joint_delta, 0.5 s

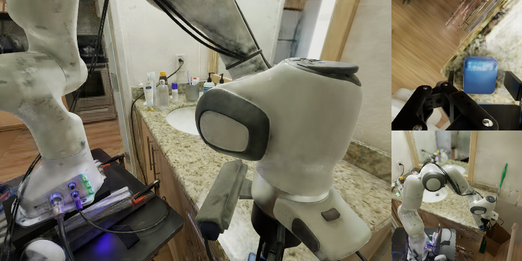R joints -50 21 -25 -129 16 147 -16, 131 -527 12, -1 0 -100, 95 31 -1, 71. Camera -97 -567 382, 67 60 -45, 67 -74 1

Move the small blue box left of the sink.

R500500500500500499500446
